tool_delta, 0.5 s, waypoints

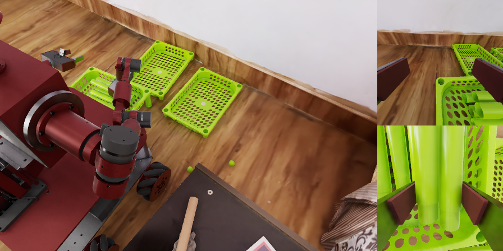R -368 1083 976, -20 95 24, 50 -11 86, 56. L -623 958 1136, 49 33 81, 86 -1 -52, 92. Camera 1229, 0 82 57, 100 0 0

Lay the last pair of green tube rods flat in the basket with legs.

R496497528499501495459 L500500500500500500500
